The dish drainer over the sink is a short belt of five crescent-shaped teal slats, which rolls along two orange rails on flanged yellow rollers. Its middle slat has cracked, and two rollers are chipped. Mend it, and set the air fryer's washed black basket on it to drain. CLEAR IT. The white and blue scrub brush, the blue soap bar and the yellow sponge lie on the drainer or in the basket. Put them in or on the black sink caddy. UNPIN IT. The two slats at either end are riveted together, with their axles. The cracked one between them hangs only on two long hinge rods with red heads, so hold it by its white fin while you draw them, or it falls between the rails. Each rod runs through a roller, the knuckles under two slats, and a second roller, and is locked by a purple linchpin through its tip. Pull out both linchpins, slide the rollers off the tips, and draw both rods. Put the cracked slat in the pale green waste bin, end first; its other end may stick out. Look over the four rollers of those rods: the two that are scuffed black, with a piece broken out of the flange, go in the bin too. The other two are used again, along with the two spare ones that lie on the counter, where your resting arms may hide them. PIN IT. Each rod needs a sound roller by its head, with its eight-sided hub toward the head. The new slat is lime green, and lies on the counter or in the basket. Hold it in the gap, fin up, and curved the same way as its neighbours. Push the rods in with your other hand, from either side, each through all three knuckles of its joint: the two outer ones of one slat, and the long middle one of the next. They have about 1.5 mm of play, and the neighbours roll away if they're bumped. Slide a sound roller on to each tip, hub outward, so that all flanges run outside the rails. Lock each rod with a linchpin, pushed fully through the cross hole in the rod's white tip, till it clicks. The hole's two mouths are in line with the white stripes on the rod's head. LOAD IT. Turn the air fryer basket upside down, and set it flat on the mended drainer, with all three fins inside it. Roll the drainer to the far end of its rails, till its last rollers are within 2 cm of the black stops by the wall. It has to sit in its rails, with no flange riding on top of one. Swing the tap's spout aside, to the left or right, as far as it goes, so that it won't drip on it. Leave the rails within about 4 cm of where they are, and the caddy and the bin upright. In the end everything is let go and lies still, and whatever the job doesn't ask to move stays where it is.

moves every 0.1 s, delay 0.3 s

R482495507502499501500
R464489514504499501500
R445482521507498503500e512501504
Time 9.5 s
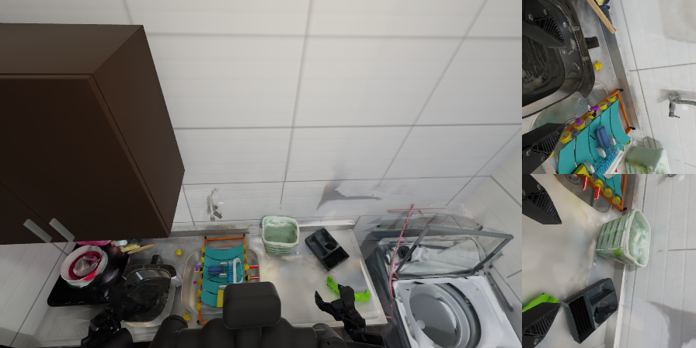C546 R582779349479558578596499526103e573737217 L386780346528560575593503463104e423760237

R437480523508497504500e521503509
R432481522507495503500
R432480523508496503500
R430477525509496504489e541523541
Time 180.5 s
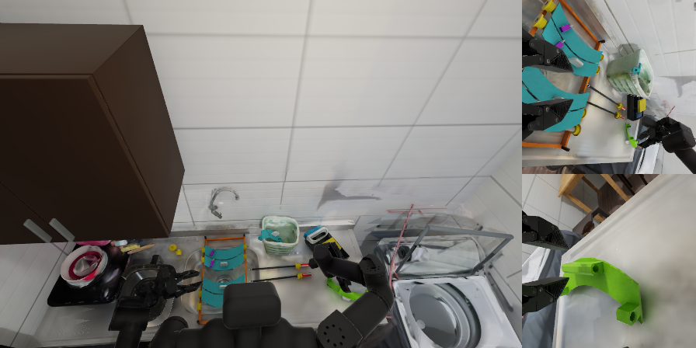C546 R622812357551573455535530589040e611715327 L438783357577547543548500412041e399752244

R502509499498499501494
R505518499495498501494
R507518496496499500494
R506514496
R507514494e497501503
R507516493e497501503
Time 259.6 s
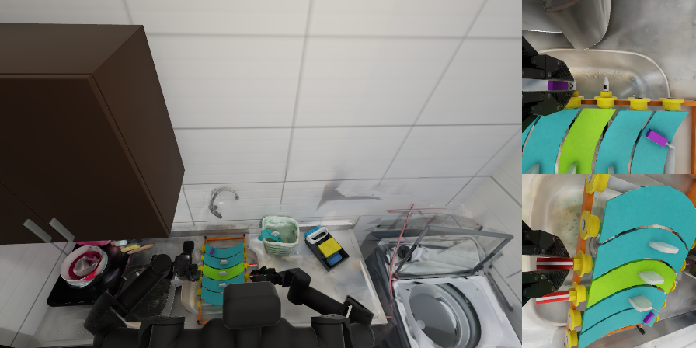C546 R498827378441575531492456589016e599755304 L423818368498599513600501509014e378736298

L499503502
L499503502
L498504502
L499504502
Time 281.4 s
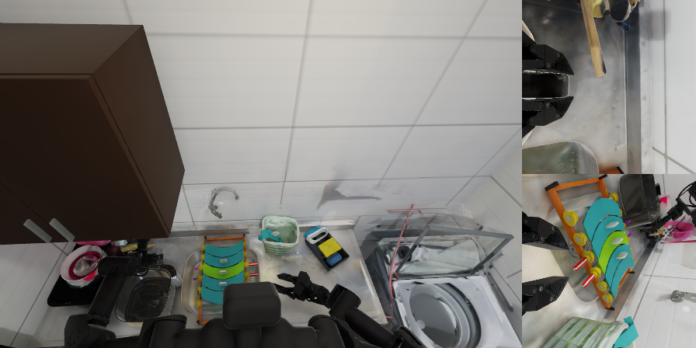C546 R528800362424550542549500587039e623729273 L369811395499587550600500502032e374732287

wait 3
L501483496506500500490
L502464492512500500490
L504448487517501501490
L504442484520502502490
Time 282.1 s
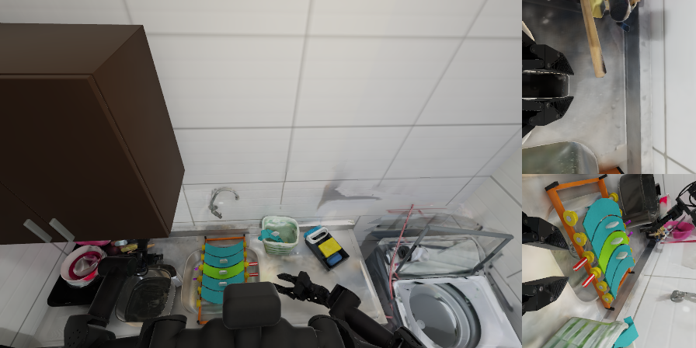C546 R528800362424550542549500587039e623729273 L369810395499586551600500502032e374732284

L509442481523503501490
L512443481524503500490
L513443481525505499490
L513443479526506499490
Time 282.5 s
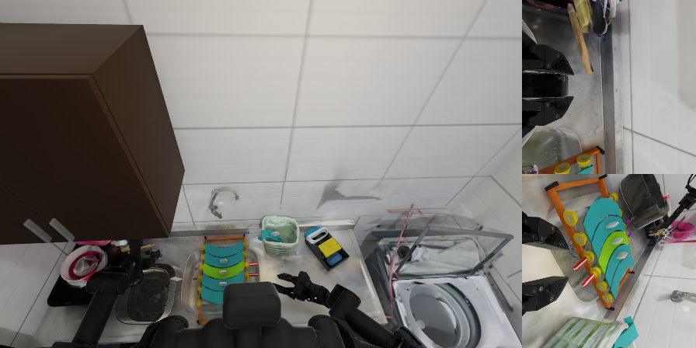C546 R528800362424550542549500587039e623729273 L372787390501567574600500498032e376732262

L511448475526506498490
L511453473526507497490
L506461471526508497490
L502466470526508496490
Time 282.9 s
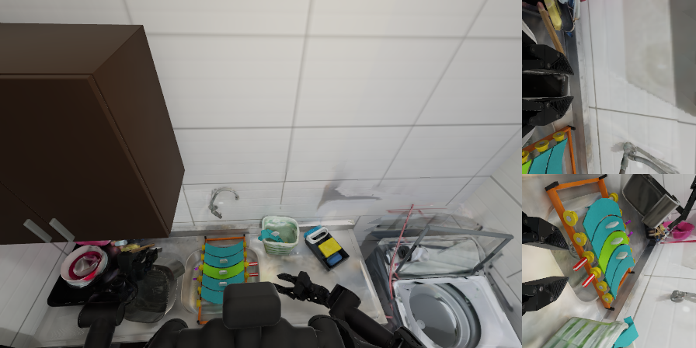C546 R528800362424550542549500587039e623729273 L379766383511537592599499488032e389739241

L497477468525508494490
L494480469526509494490
L487487469526508493490
L483491468526507492490
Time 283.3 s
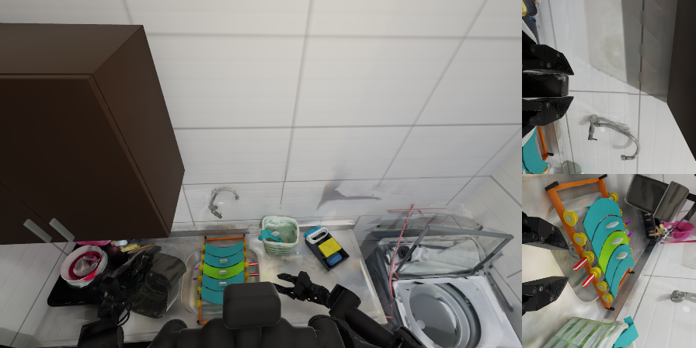C546 R528800362424550542549500587039e623729273 L382754370527502596596499473032e404747233

L479498468525505492490
L477503467523504492490
L483503480515501494490e500513523
L489499493508499497490
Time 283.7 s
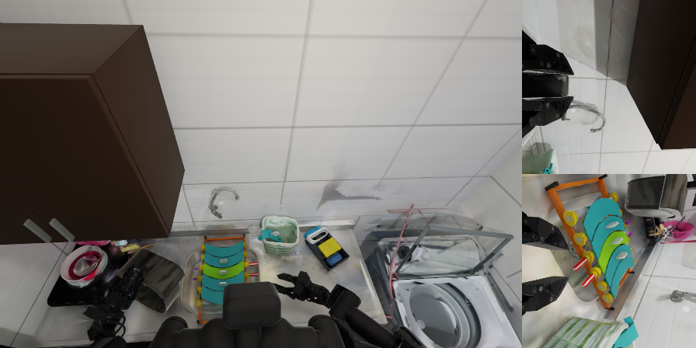C546 R528800362424550542549500587039e623729273 L378752358536471589592499462032e410756238

L496503498504500500490
L497510498504500500490
L498508500502500500520
L499506503500500499520
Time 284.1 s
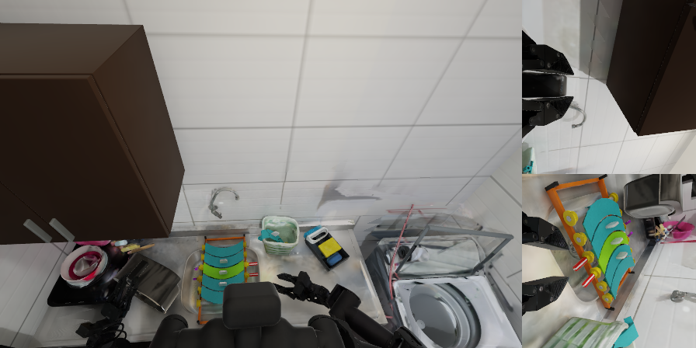C546 R528800362424550542549500587039e623729273 L373755350536454581591499459032e412761246

L501505502499501499517
L501501501500500500507
hold
hold
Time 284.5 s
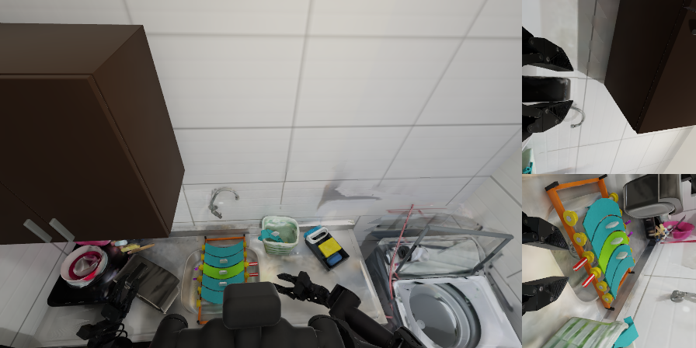C546 R528800362424550542549500587039e623729273 L372757350536452580591500459049e412763249

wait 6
L501502502491501504500
L502503504483501507500
L503503502477501510500
L504505502475501511500
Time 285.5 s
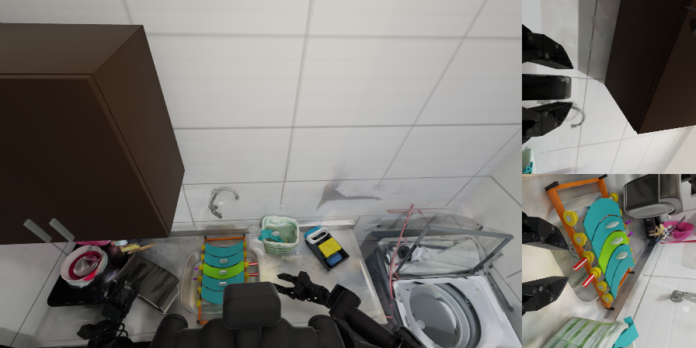C546 R528800362424550542549500587039e623729273 L372757350536454581591500460051e411762248

L505505502474502512500
L506505503473502512500
L507505505473502512500
L508505506474502512500
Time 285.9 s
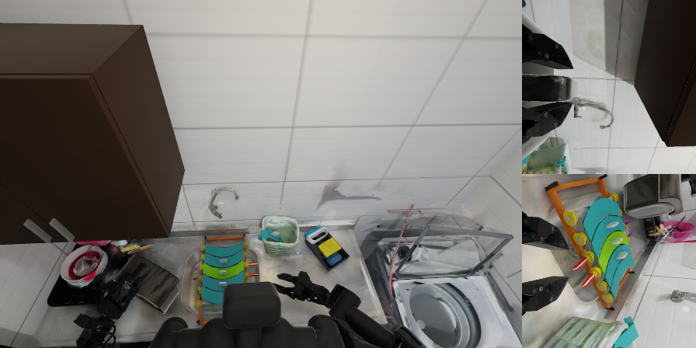C546 R528800362424550542549500587039e623729273 L373759353540485591592499460051e405749235

L508505508474502512496
L508504509474502512500
L508502509479502510495
L507501508483502509500
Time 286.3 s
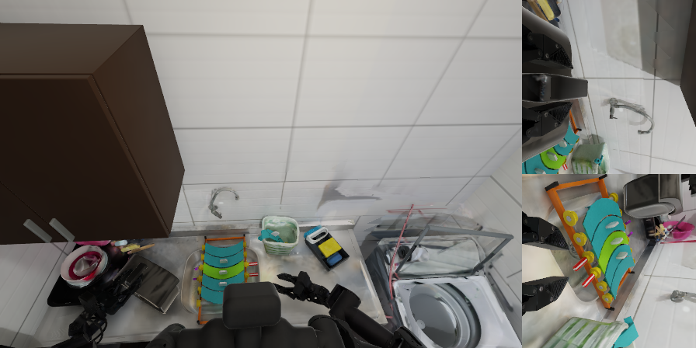C546 R528800362424550542549500587039e623729273 L375762356538530587592499460050e394728227

L504501504490502505460
L503498502497502502460
L501501500499500499465
L500501500499500499469
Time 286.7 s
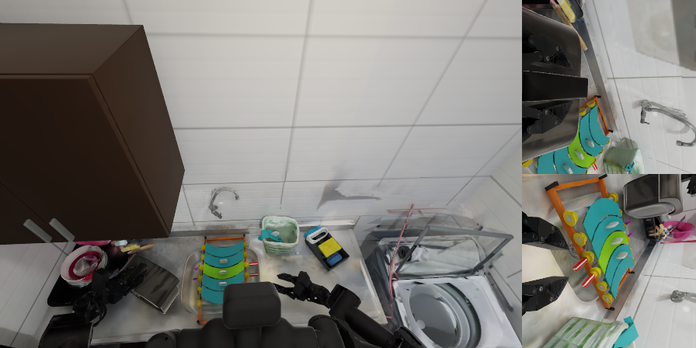C546 R528800362424550542549500587039e623729273 L377763359535554577591501458036e386716229

L500501499499500500469
L500501499499500500469
hold
hold
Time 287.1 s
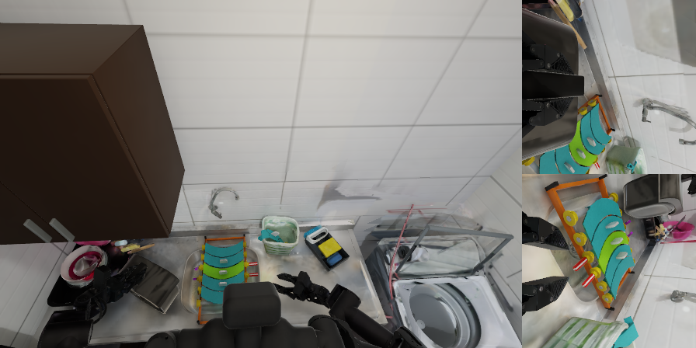C546 R528800362424550542549500587039e623729273 L377763359535554576591500458032e385714230

hold
hold
L501486500
L503471500501501500490
L515458505505505499490
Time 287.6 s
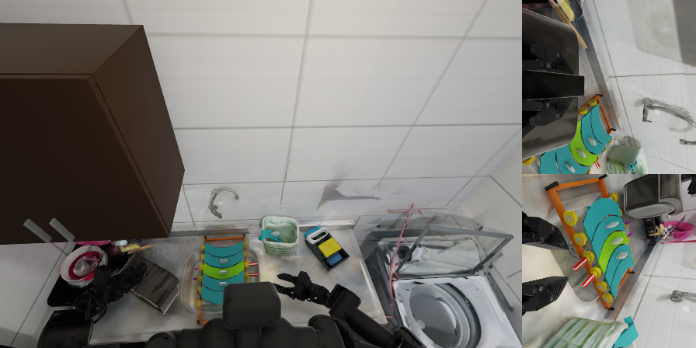C546 R528800362424550542549500587039e623729273 L377763359535555576591500458032e385714230

L526454509507508498490
L539449511508512497490
L548443513510514497490
L554446515510514498490
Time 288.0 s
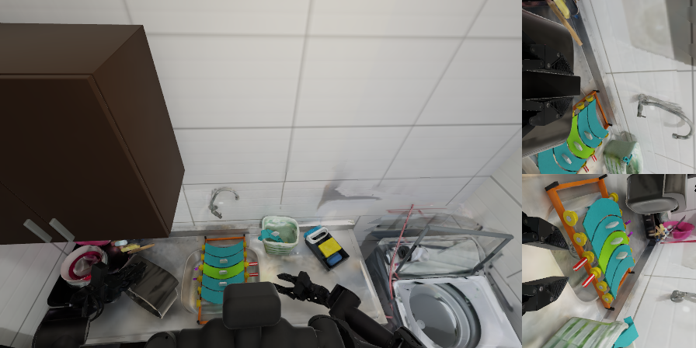C546 R528800362424550542549500587039e623729273 L382753358540554574589497454032e384712231

L556455514509513498490
L561466514508511498490
L565473514507510498490
L568482513506509498490
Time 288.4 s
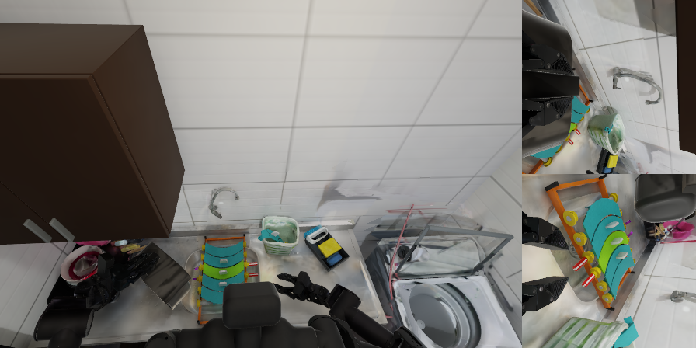C546 R528800362424550542549500587039e623729273 L402736362555545570579497439032e382712234

L570489513505508498490
L559493510504506498490e488507523
L548494508504506498490e490507521
L531494506504504498490
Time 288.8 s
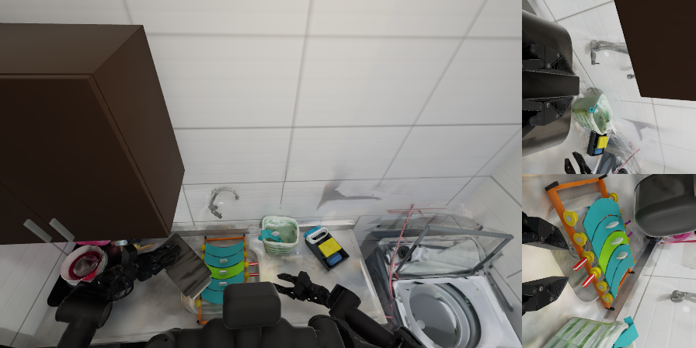C546 R528800362424550542549500587039e623729273 L427731367563539567573499432032e377713241

L523494504505503497490
L530495503506503495490
L540495503508505493490
L555494501509507491490
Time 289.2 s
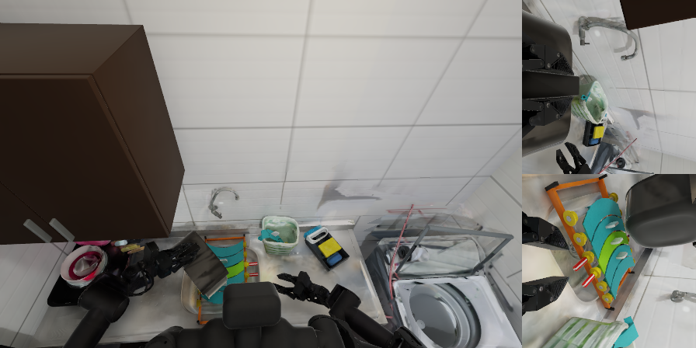C546 R528800362424550542549500587039e623729273 L441732369568537564569498428032e374715247

L561494501510508490490
L557494499509508491490
L548497497506507492490
L529498496503505495490
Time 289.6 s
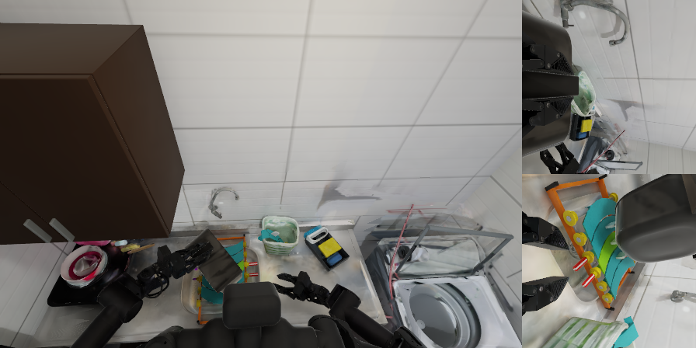C546 R528800362424550542549500587039e623729273 L456733371573525563566499425032e373716252

L512498496501503498490
L502497499e501505499
L502497499
L501496500
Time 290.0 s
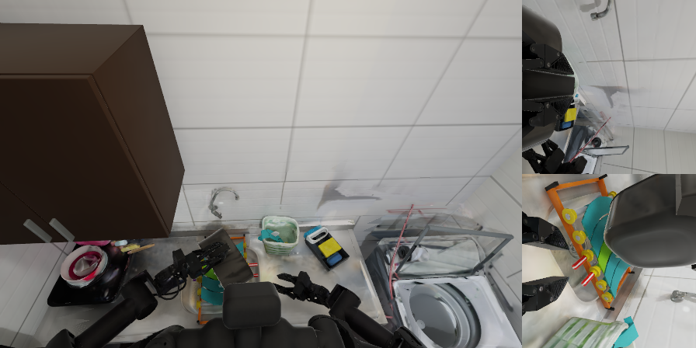C546 R528800362424550542549500587039e623729273 L471732370579515559560500420033e369715262

L501496500
L500497500
L500497500
L500497500
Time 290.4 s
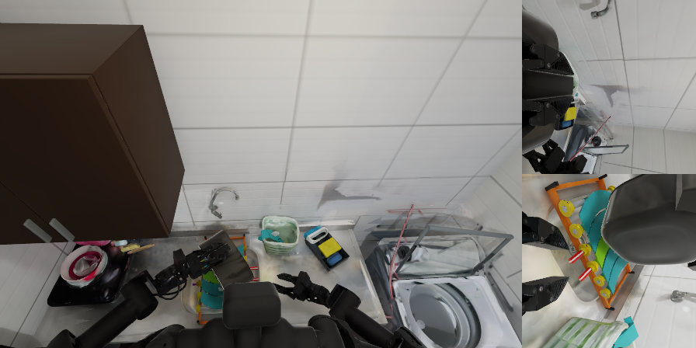C546 R528800362424550542549500587039e623729273 L471732370579515559560500420033e369716262

L500498500
L500498500
L501498500
hold
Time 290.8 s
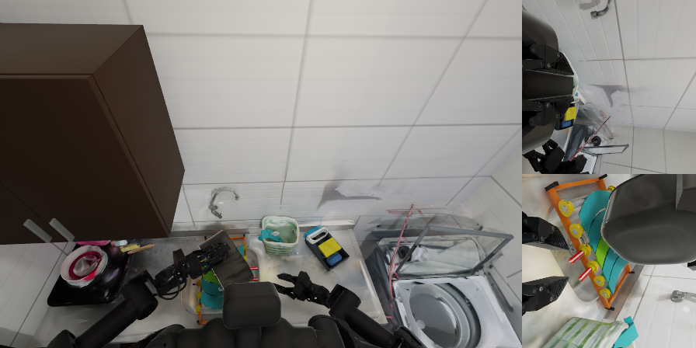C546 R528800362424550542549500587039e623729273 L471732370579514559560500420033e369716262

hold
hold
hold
hold
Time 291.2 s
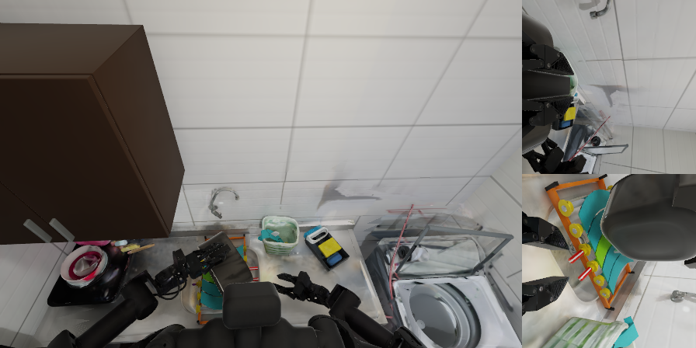C546 R528800362424550542549500587039e623729273 L471732370579514559560500420033e369716262

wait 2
L500503500500500500505
L500506500
L499509500
L498513501
L498515501
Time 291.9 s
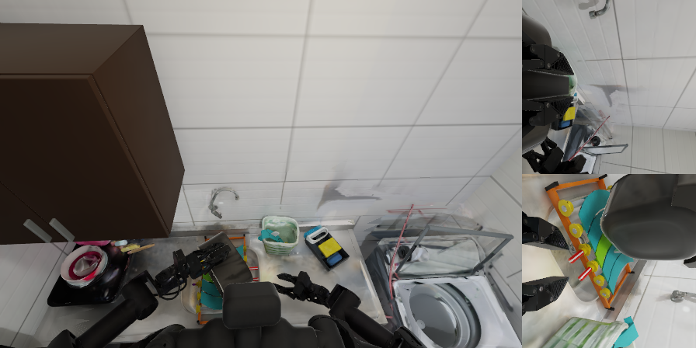C546 R528800362424550542549500587039e623729273 L472732370580513559559501420033e369716262

L498518500497499501500
L498518500496499501500
L498518500496500502500
L497518499496500502500
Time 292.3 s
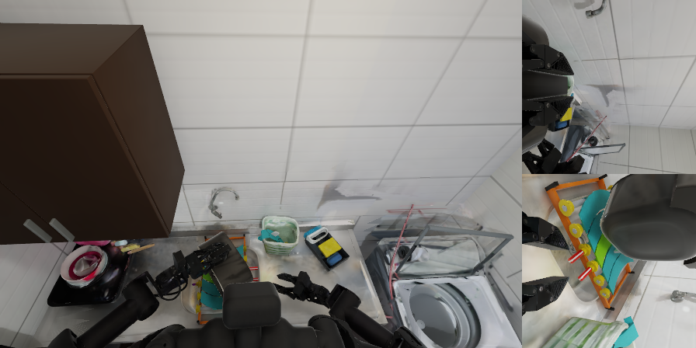C546 R528800362424550542549500587039e623729273 L472731370580510559560502420032e369716263

L497518499496500502500
L497518499495500502500
L497518499495499502500
L497518499495499502500
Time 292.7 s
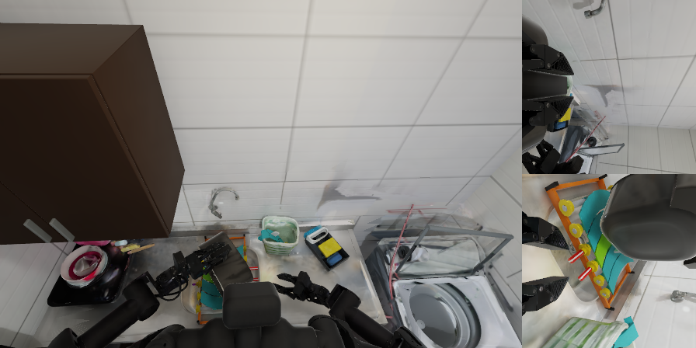C546 R528800362424550542549500587039e623729273 L472731370580509559559502420033e369716263

L498518499495500502500
L498518499496500502500
L498518499496500502500
L497518499495500502500
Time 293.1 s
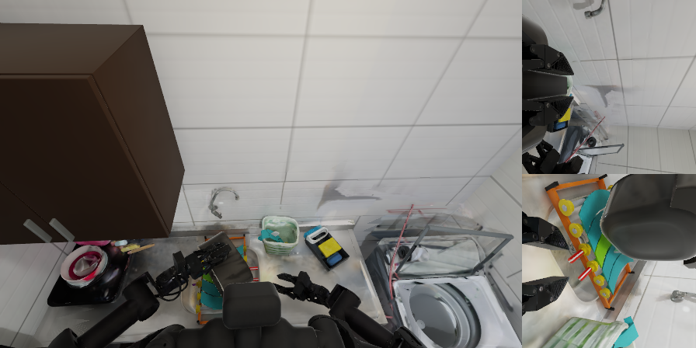C546 R528800362424550542549500587039e623729273 L472731370580509560560502420032e369716263

L497518500495500503500
L497518500495500503500
L498518499496499502500
L498518499496499502500
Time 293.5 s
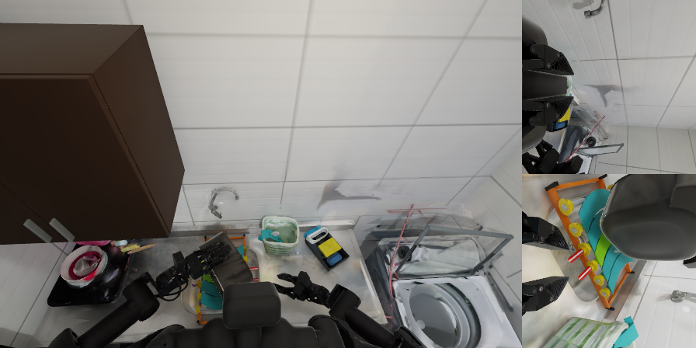C546 R528800362424550542549500587039e623729273 L472731370580509559559502420033e369716263

L498518499496500502500
L497518499495500502500
L497518499495500502500
L499509500495500503507
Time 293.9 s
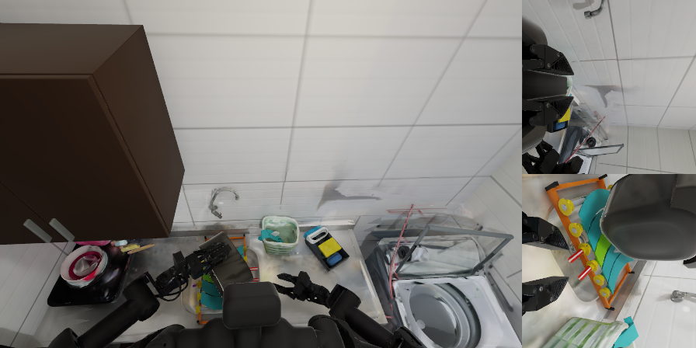C546 R528800362424550542549500587039e623729273 L472731370580509560560502420033e369716263

L500500500495500503500
L499502500493500507500
L498505500492499510500
L498505501494499510500
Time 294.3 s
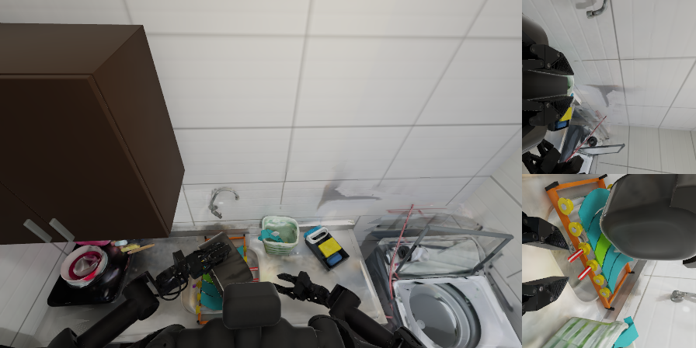C546 R528800362424550542549500587039e623729273 L472732370580512559559500420033e369715263

L499505501495500509500
L499504501497500506500
L499502501499500503500
L498503501
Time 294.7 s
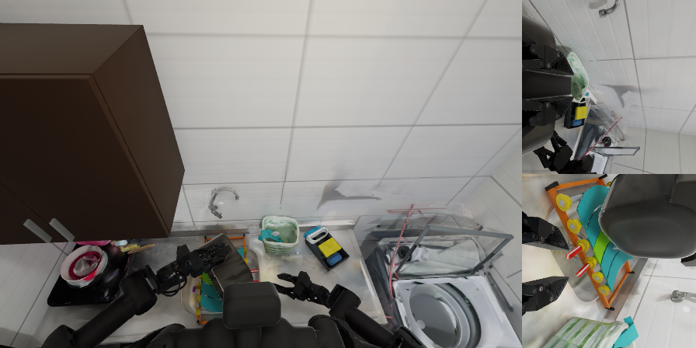C546 R528800362424550542549500587039e623729273 L472733370577528557560499420032e368713266

L498503501
L497503501
L497503501
L498503501
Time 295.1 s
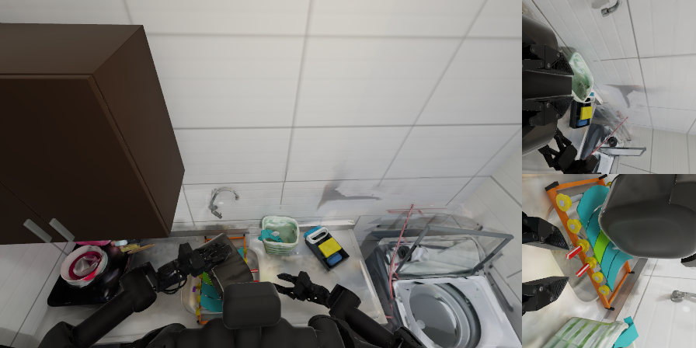C546 R528800362424550542549500587039e623729273 L472733370576530557560500420032e368712267

L498502501
L498502500
L499502500
L499502500
hold
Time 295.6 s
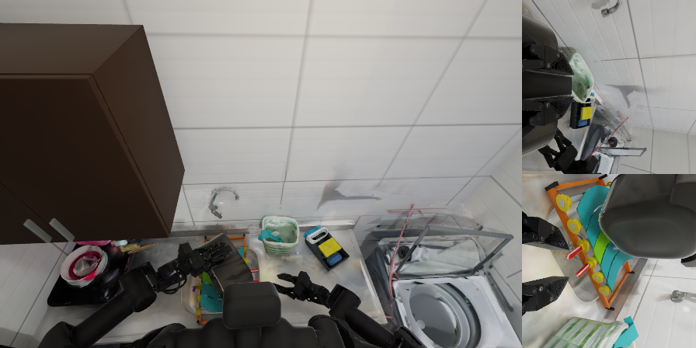C546 R528800362424550542549500587039e623729273 L472733370576530557560500420032e368712268

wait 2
L499505500496500505500
L499508500492500510500
L500507499491501513500
L501504499492502513500
L502502501493502513500
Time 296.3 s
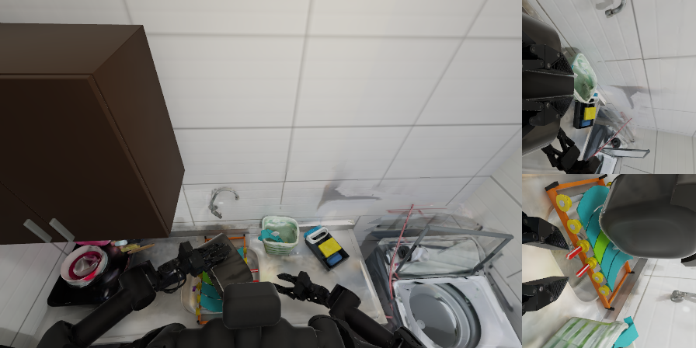C546 R528800362424550542549500587039e623729273 L471736370574539555561498421033e367709272

L502502501493501513500
L502501501493501512500
L502501501493501512500
L503499502497501507500
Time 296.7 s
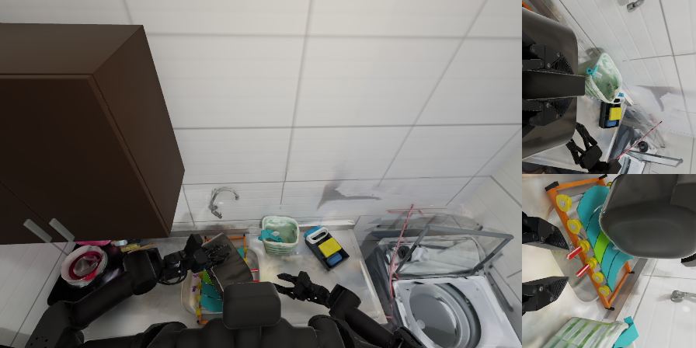C546 R528800362424550542549500587039e623729273 L470740369565560548560498420033e366700284

L503496502
L502496502
L502496502
L502496502
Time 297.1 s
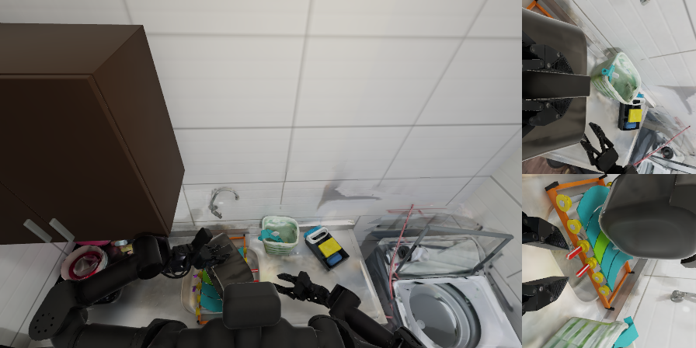C546 R528800362424550542549500587039e623729273 L470741368558569543560499420032e368692294

L502496502
L502496502
L502496502
L501498501
L501498501
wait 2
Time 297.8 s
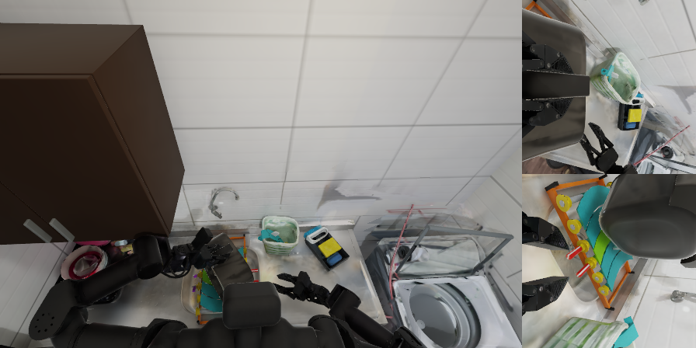C546 R528800362424550542549500587039e623729273 L470740369558569543560500420032e368692294

L500499500500500500490
L500498500
L501491501
L501485502
L507486508502499498490
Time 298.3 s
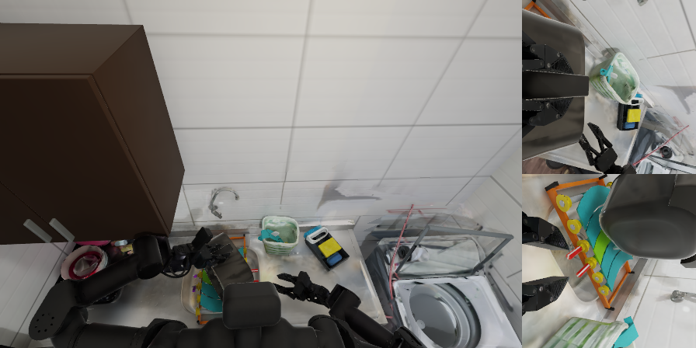C546 R528800362424550542549500587039e623729273 L471740369558569543560500420032e368692294

L511491513504497497490
L517496516504496496490
L520499515503496496490
L522500515503497495490
